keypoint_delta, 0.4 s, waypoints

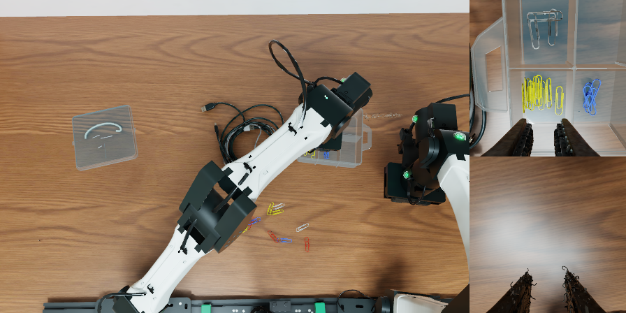R 305 786 194, 0 100 -2, 99 0 -14, 17. L 144 823 332, 4 98 21, 99 -1 -14, 12. Camera 897, -3 94 34, 100 3 0

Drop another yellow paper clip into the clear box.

R500500500496500501504500499 L479480478497502487508501495
